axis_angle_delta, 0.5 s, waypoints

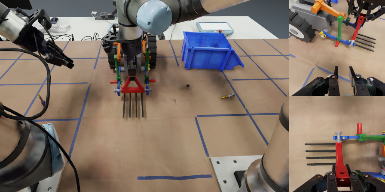R 418 13 143, 1 1 -100, 100 0 1, 24. L 414 243 212, 21 -57 -79, -92 -38 3, 25. Camera -127 -1 562, 71 -5 -70, -5 -100 1

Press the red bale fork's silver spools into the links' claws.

right position: 0.2 -0.1 -1.6; rotation: -0.63 0.67 -0.40 0.3; gripper: 0.0
left position: 0.0 0.0 0.0; gripper: 2.4
